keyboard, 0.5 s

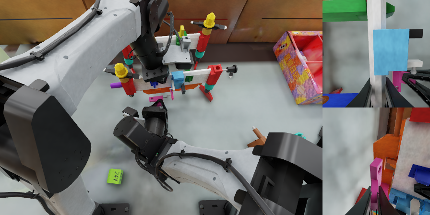R -6 464 236, 14 35 93, -8 -93 36, 8. L 3 404 295, 28 96 8, 12 4 -99, 16. Camera 553, 0 90 43, 100 0 0

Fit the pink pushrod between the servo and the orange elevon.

R> w1 x8 L> x16
